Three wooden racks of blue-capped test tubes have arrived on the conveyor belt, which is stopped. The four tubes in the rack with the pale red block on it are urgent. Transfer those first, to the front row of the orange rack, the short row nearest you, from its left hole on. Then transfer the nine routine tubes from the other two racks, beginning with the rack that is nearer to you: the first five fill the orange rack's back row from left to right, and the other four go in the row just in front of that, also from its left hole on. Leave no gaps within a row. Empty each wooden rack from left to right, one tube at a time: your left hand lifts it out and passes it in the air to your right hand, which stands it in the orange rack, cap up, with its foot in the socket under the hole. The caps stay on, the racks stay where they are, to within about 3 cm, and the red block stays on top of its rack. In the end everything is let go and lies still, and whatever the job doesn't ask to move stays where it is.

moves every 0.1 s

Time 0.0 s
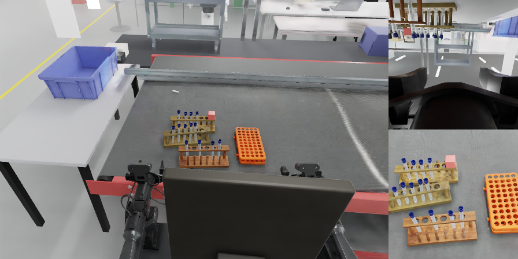C538 R603701438493525597400499493081 L458690435504507600400504504082

R499490504500499499460 L500492504497500501460
R498480508501498499460 L501485507493500503460
R493461518502496498466 L503470520488502506469
R489441527506494497485 L505455531485503508488
R486438532507493497495 L507455538487505507500
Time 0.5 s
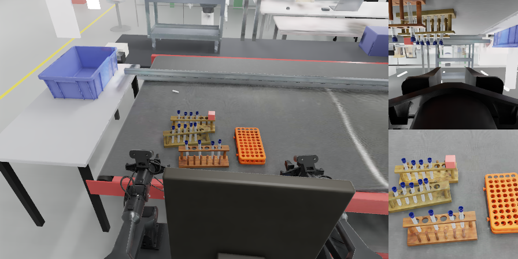C538 R600694443489528595401500489033 L458683441505523597400499505037

R484444533507493497500 L509463540488506506500
R482452532507492497500 L509470540489506506500
R488464522506495497500 L507478527494505503500
R485466523506494497500 L507481529495505502500
R481466526506493497500 L507482534495506501500
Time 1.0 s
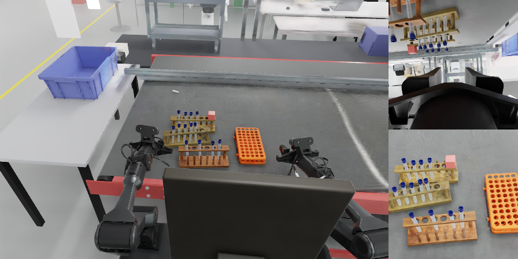C538 R594683453481527594402501480033 L461676454509539592401493513036

R476462531507491497500 L509480541494507501500
R483467523507493498500 L507482529497505500500
R480470523507493498500 L508485530497505500500
R476471526506491499500 L509488534496506500500
R470469531506490500500 L510486541496507500500
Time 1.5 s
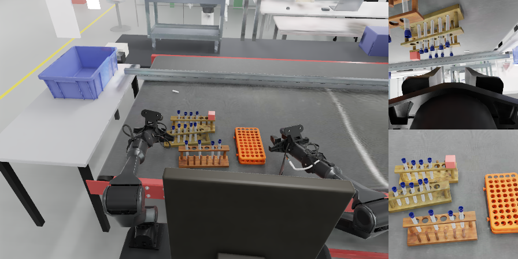C538 R585678463473528592405505470033 L463676469515549586403491522036

R478471523507492501500 L508486529498505499500
R476474522507491501500 L509488528498506498500
R471475523506489501500 L510490532498507498500
R464474527506488501500 L512491539498508498500
R473475519506490502500 L510488526500506497500
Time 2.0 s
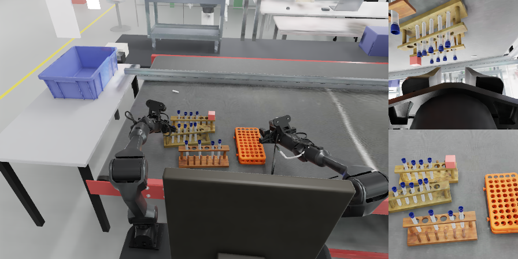C538 R575676473463529588409505459033 L465679483520556581405492529036

R471478517505490502500 L510489526500506497500
R468481518504490503500 L511490529500507497500
R462482522504489502500 L513492536500509497500
R473480515505492502500 L512488524501507496500
R472482513505492502500 L512488523502507496500
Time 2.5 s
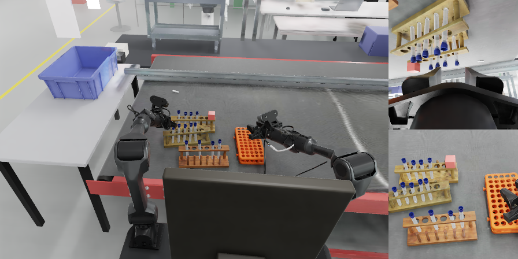C538 R563678480452531582415504448033 L466685497525560576407493536036

R468484513504490503500 L513489526502508495500
R461486516503488503500 L514491532502509495500
R472482511504492503500 L513486521502508495500
R472483509504492503500 L514485520503508495500
R470485509503491504500 L515486523504509494500
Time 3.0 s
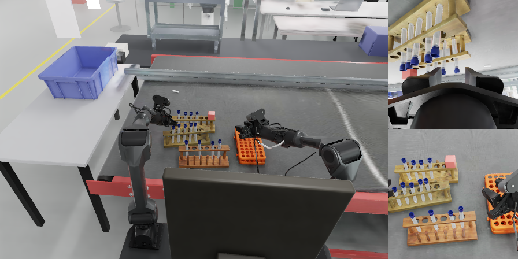C538 R550683486442534574422502437033 L467693509530563572410495543036

R464488511503490504500 L516489529504510494500
R474483507504493503500 L515483518504508494500
R481479505505495504500 L515481516504508493500
R486476504505496504500 L516478515505508493500
R487475503505496504500 L516478516506508493500
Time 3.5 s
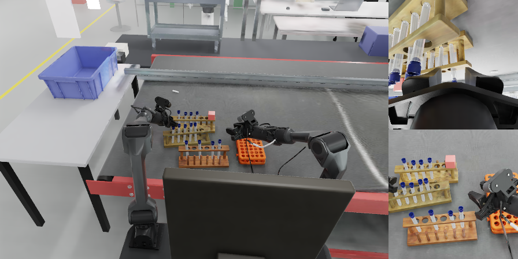C538 R541689488434537566429499430033 L468703520535564568413497548036

R488475502505497504500 L516476513506508493500
R490473502505498504500 L516471510506508493500
R494471502506499504500 L516466508506507493500
R497469502506500504500 L516463505507507493500
R499468502507501504500 L516461503507507492500
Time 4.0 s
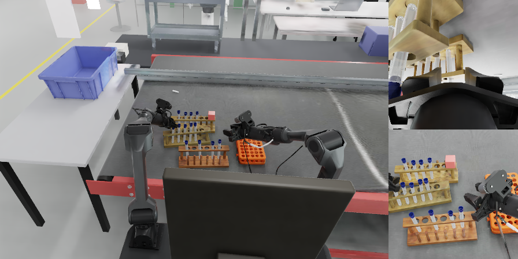C538 R538690488432538563431498427033 L469709525538564567414497551036

R500467502507501504500 L516462502507507493500
R500467502507501504500 L516465501506507493500
R500467502506501504500 L516467501505507493500
R500471501506501504500 L516468499505507494500
R501478500504501503500 L516468496504507494500
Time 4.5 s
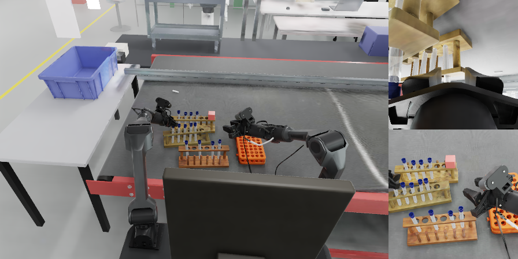C538 R537684489431533565431499428033 L469708528540562568414498552036

R501489500 L515468494504507495500
R501496500 L515468494504506495500
L514468494504506495500
L514468494504506495500
L513469494504505496500
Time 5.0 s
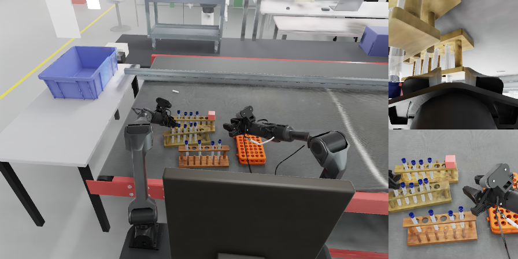C538 R537682489431531566431500428033 L470708528542561567416499554036

L511471495504504496500
L507475498504502497500
L505484499503501497500
L502493500
L501498500
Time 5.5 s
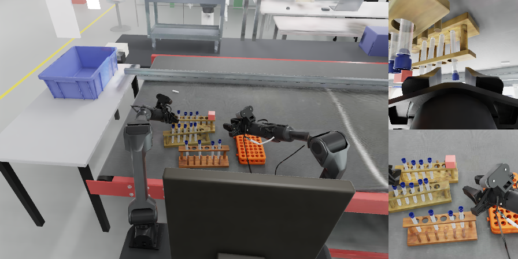C538 R537682489431531566431500428032 L472701527546557568417500556036

hold
hold
L503501501500504499506
L507501502501507497506
L509502508504512495500
L509506513505514494500
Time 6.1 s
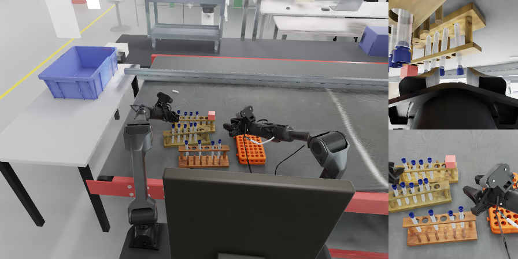C538 R538682489431531566431500428032 L474700529554553566423500563042

L509508515506516493500
L511507515507516493500
L514504512505513493500
L514502510503510495500
L513500506502507496500
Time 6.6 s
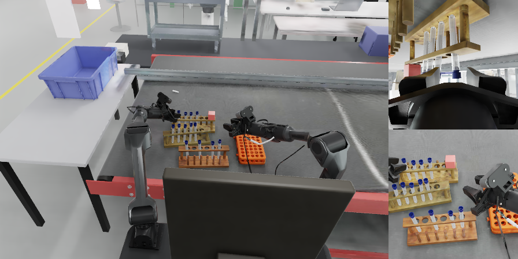C538 R538682489431531566431500428032 L477702536567544560434499575042

L513499504500504496500
L514500503499503497500
L515500503499502497500
L515500502499502497500
L511501502499501498500
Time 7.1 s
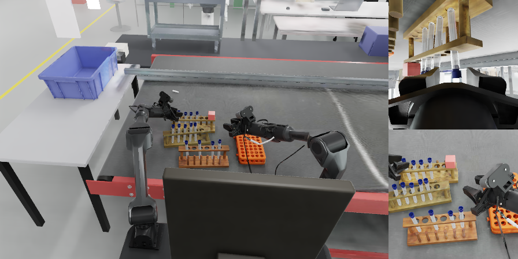C538 R538682489431531566431500428032 L479702538568543559435498576042

L506501503499499498500
L504501502
L503501502
L504501501
L504501501
L504500501
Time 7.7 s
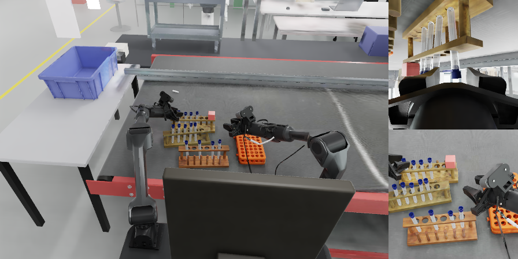C538 R538682489431531566431500428032 L480702538568543559435498576042

L504501501
L504500501
L503500501
L502499500
hold
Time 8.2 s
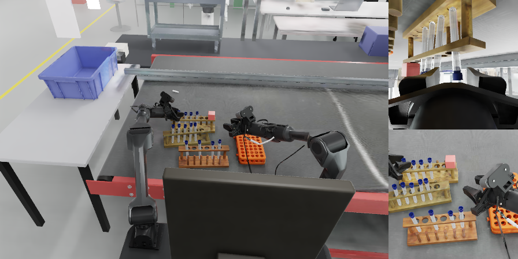C538 R538682489431531566431500428032 L480702538568543559435500576042

hold
hold
hold
hold
L500500500500500501468
L500500500500500500468
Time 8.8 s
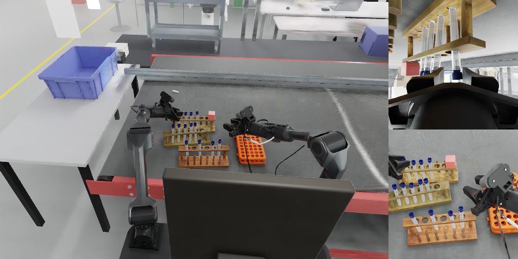C538 R538683489431531566431500428032 L481702539568542559434500575021

L500500500500500500482
hold
hold
hold
L500489499500501500505
L500479499
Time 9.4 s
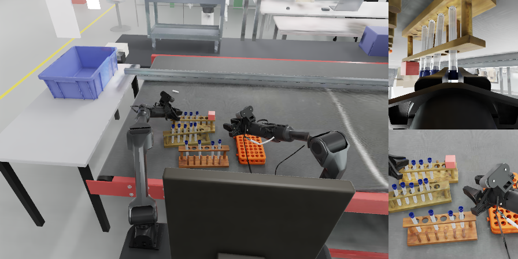C538 R538683489431531566431500428032 L480701539568542560434500575014

L500464498
L500454497
L500446495
L499444494
L497445482
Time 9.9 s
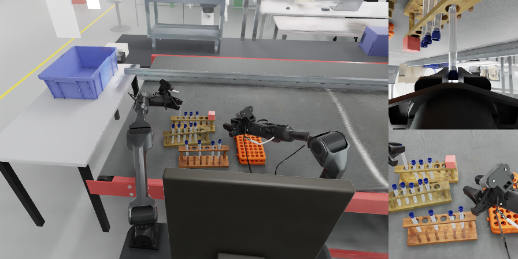C538 R538683489431531566431500428032 L481684538570542558436501577014

L496447471
L506461468501500501500
L516476470501502501500
L522491474500503501500
L530499477500505500500
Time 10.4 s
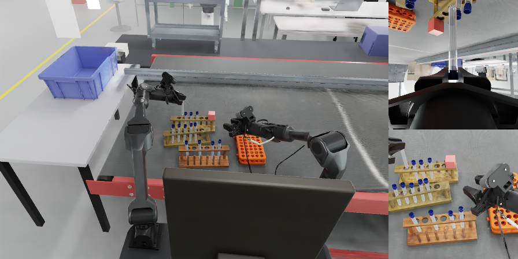C538 R538683489432531566431500428032 L488670524572544554440501580014

L533501479501505500500
L533501481502504500500
L533501482502504500500
L533502482502504500500
L533502482501504499500
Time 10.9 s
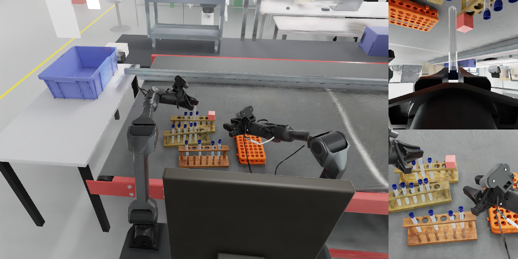C538 R538683489432531566431500428032 L503670513577544546448501586014

L533503481501504499500
L534504481500504500500
L533505481500504500500
L532505483500504500500
L528506485500504500500
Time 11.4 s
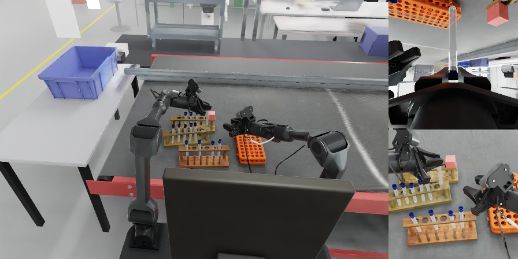C538 R538683489432531566431500428032 L518670503581543539456501590014

L523506489501503500500
L518506492
L514505495500501500500
L511505497
L509506499
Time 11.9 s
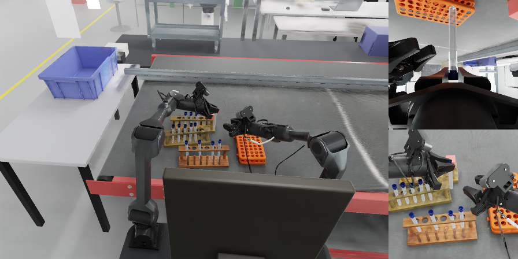C538 R538683489432531566431500428032 L525670498583543536461500592014

L508506500500500500500
L507506500
L506506500
L506507500499500500500
L505506502
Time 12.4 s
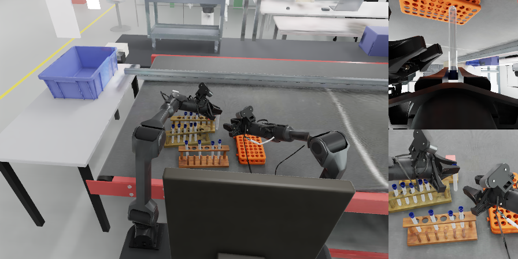C538 R538683489432531566431500428032 L528670495584542534462500593014

L503506503
L502506504
L501506505
L500506505
L500506506
L500507506
L500506505
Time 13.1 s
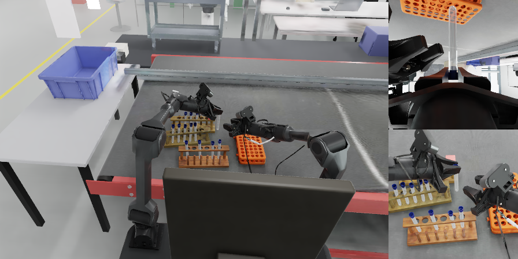C538 R538683489432531566431500428032 L529670495584542534462500593014

L500506505
L500505503
L500503502
hold
hold
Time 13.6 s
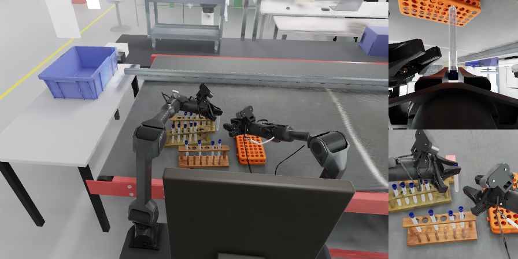C538 R538683489432531566431500428032 L529671496584543534461501592014

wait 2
R492499504 L500499500502500499500
R485498508 L500499500
R478497514 L499500500502500497500
R474499519 L498502499502500497500
R477500519 L498502499
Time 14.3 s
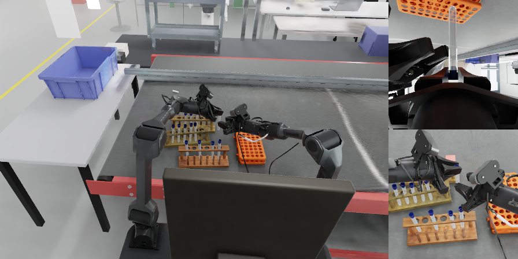C538 R531682492431531566431499428032 L530672496585540535462500592014

R481500518 L497500500
R489499512 L497498500
R494499507 L497498499
R497499504 L497498499
R498498503 L497498499
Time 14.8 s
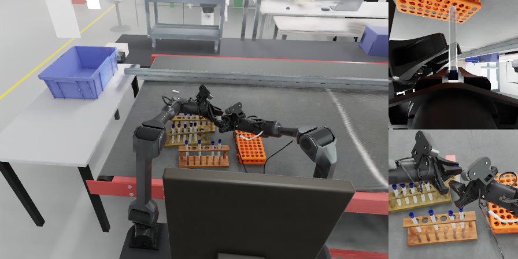C538 R527683495432532566431500428032 L529672496585539535462499592014

R498497503501500501475 L498498499
R498497503501500501475 L499498499
R498498502501500500488
R499498501
hold
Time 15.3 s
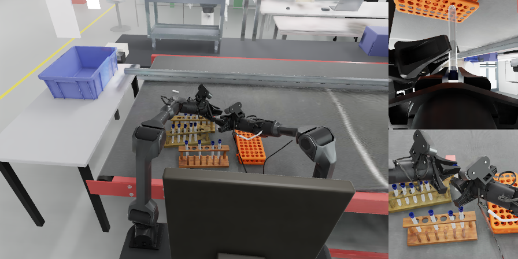C538 R527682496432532566430500428012 L529671497585539536461499592014

hold
L501500499500500500522
L501500499500500500522
L501501499500500500513
hold
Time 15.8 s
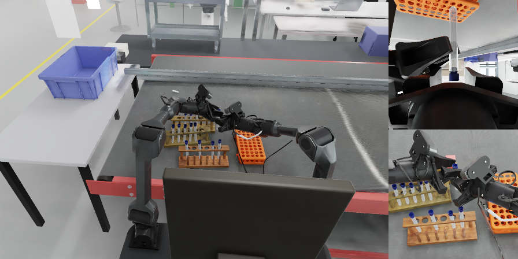C538 R527682496432531566430500428012 L528671497585539536461499592036

hold
hold
hold
L492497496
L484494493
L472499502500498500500
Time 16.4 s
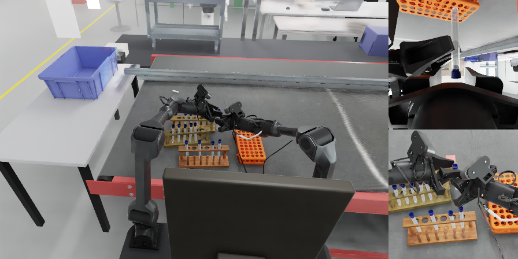C538 R527682496432531566430500428011 L526670495585539537461499592036

L465507511499496500500
L467512514498496501500
R506501497 L469516517498496501500
R511502493 L470520521498496501500
R515503491 L472524523498496501500
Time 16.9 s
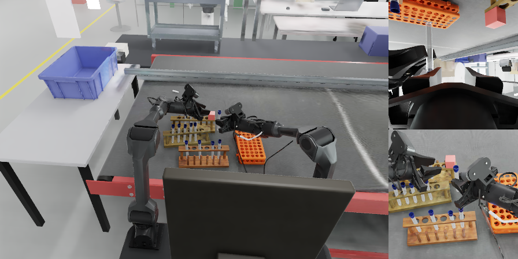C538 R528683495432532566430500428011 L514672501581539543454498589036

R523502485501501500490 L471525524497495500500
R530501481 L469523525498495500500
R532501480501501501504 L470520525499495500500
R533502479 L469520526499495500500
R533503477500501501490 L469520526499495500500
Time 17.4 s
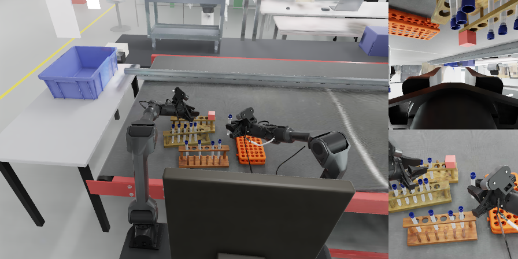C538 R541684488434533568429501430011 L500683512576541550446499584036

R532505476 L470519525499495500500
R531510477499500501504 L470519525499495500506
R530515479 L468519525499495500506
R528518480499500501490 L469517525499495500500
R520523485 L471517523500495500500
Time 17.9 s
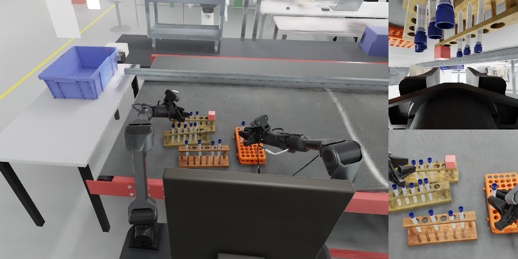C538 R554688479435533569428501431011 L488691522572543555439500579041

R512525490499500501504 L476515519500496500500
R508525494 L479513516500497500500
R507523497499501502490 L483509514500498500500
R505522499498501502490 L486506511500498500500
R503518499497501502490 L491503507
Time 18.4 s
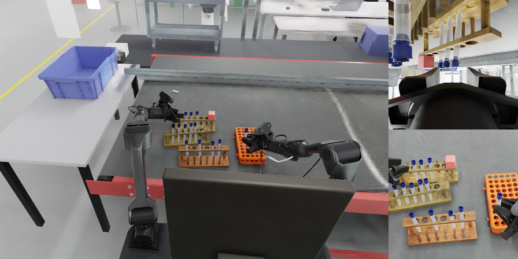C538 R557694476435532569428503431011 L481697528569543559435500576041

R502516500497500502504 L494504504
R501517500497500503500 L497505503
R501518500498500503490 L497505503
R501518500498501502490 L498505504
R501517500498501502504 L498505504
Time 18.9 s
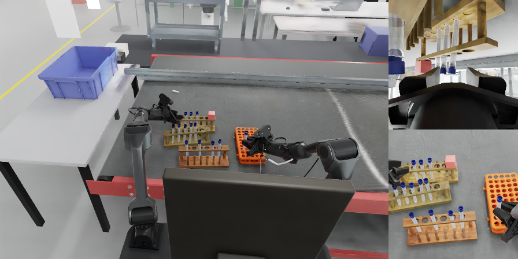C538 R557697476435532569428503431011 L480700529568544559435501576041

R501517500498501502500 L498504504
R500514500498500503490 L499502502
R499511499498500503490 L499498501
R500508499498500503504 L499496500
R500508499498500502500 L499496500
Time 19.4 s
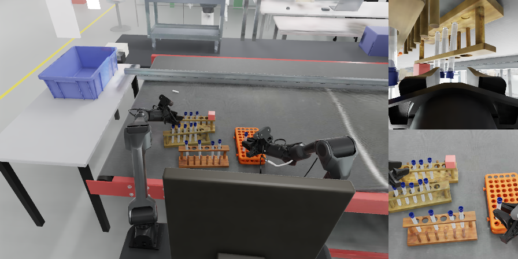C538 R557699477435532569428503431011 L480702530568544559434501575041

R500508499497500502490 L499496500
R500508499497500502490 L499496500
R501506499498500502504 L500497499
R500504499 L500498499
R500502500499500501490 L501498498
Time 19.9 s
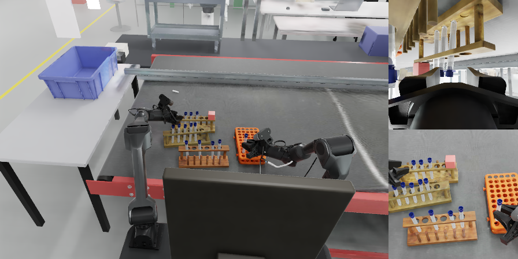C538 R557701476435532568428501431011 L480701530568543559434500576041

L501499498
R500500500500500500504
hold
R500499500500500500490
hold
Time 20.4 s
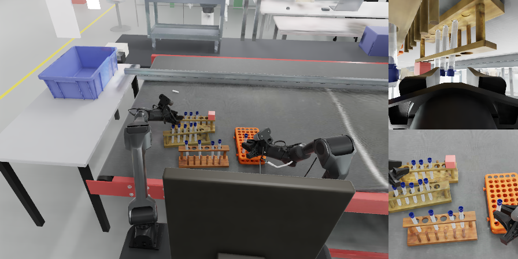C538 R557701476435532568428500431011 L480701530569543558435500576041

R501502499500500500504 L501501503500499500500
R502504498 L502501506501498500500
R502506497501500500490 L502502508
R502507497 L503503509
R502508498501500500504 L505503509
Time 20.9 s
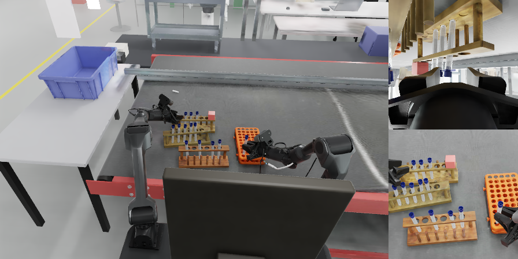C538 R558703475434532568428499431011 L480702531568542559434500576041

R501506499 L507502508
R500507500501500500490 L508502508
R500507500 L508502508
R500506500501500500504 L507502508
R500506500 L508502508
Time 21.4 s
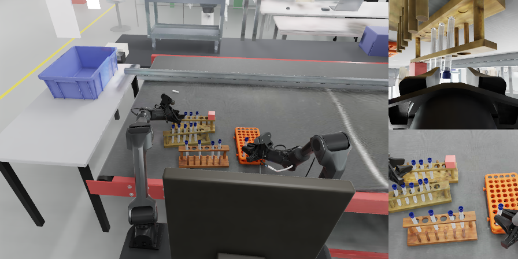C538 R558706475435532569427499431011 L482702534569542560435500576041

R500507500501500499490 L508502508
R500506499 L507502507
R500506499501499499504 L507501507
R499507499 L507501507
R499507499502499500490 L507500507
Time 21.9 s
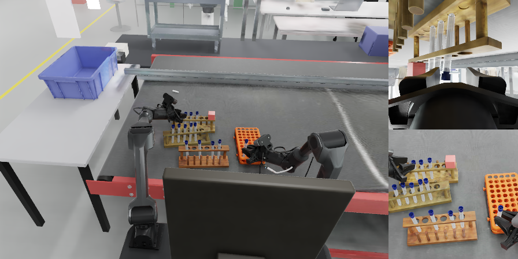C538 R558709476435532569427499432011 L485703536569542559435500576041

R499507498 L507500507
R499506498502499499504 L507500508500497502500
R499505499 L507500508500497502500
R499505499501499499490 L506499505500499501500
R499506498 L505499501
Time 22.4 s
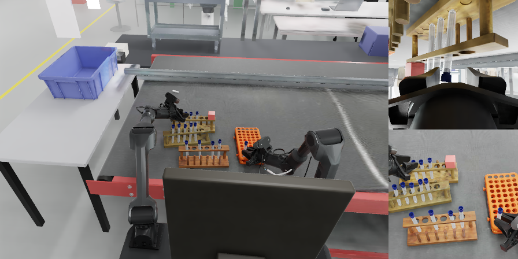C538 R558712476435532569427499432011 L487703538569542559434500575041

R499505498501499500504 L504499500
R498506498 L504499500
R498506499502499500490 L503499500
R498505498 L503499500
R498505499502499499504 L503499500
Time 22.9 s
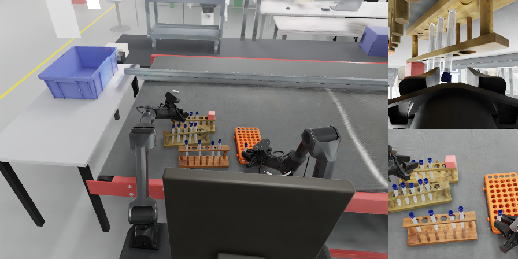C538 R559715476435532569426499432011 L487703538569542559434500576041

R497505499 L503499500
R497505499501498499490 L502499500
R497502499
R497501498501498499504 L499497501
R497501498 L499497500
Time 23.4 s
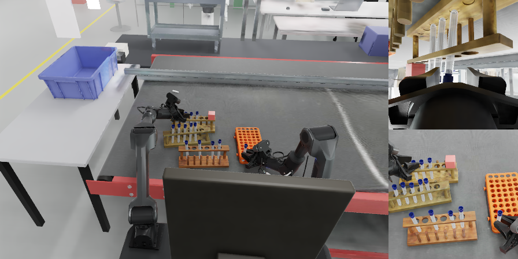C538 R559716476436531570426500432011 L488703538568543560434500575041

R497501498500498499490 L499498500
R497501498
R497501498500498499504
R498501498
R498501499500499499490
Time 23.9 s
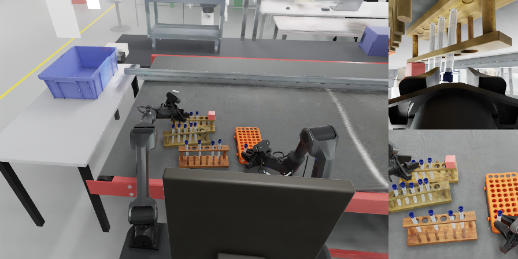C538 R558716476436531570426500432011 L488703538568543560434500575041

R498501499
R499501499500499500504
R499501499500499500514 L500500500500501500468
R500501499500500500513 L500500500500501500468
R500500500500500500508 L500500500500501500482
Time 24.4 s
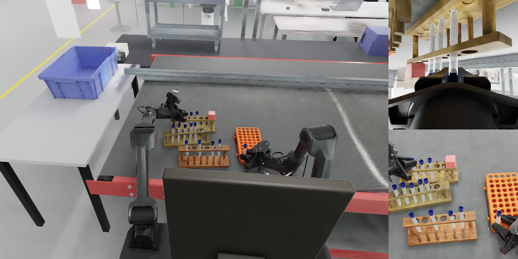C538 R558717476435532569427500431023 L488703538568543560434500575014

R501498501
R501498501
hold
R507496495 L500491499499500499506
R513495489 L500482499
